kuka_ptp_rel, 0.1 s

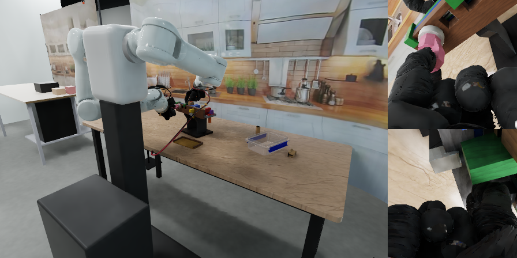R joints -23 -77 8 -54 -17 -23 29, 521 85 164, -48 32 -82, -76 -61 21, 0, tips 6 -142 186, -3 -153 183, 6 -121 124, 17 -127 123, 27 -118 106. L joints 97 -86 -49 -107 -40 -12 81, 419 113 164, 97 19 16, 9 32 -94, 6, tips 5 126 192, -6 148 196, 3 115 136, 20 117 137, 34 114 113. Camera -528 -766 485, 75 57 -34, 60 -80 0

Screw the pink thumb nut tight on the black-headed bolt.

L: PTP_REL {A1 -0.61, A2 -0.03, A3 1.10, A4 2.05, A5 3.29, A6 0.05, A7 0.90}
L: GRIP(0.0)
